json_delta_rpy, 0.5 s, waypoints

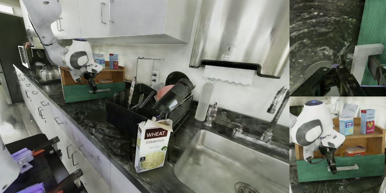R 495 289 89, 28 22 -94, 19 94 28, 40. Camera 91 -488 352, 75 58 -32, 63 -77 9

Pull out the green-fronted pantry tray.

{"arm": {"position": {"x": 0.0, "y": 0.4, "z": 1.0}, "rotation": {"roll": 0.0, "pitch": -0.1, "yaw": 0.0}, "grip": 0.00}}
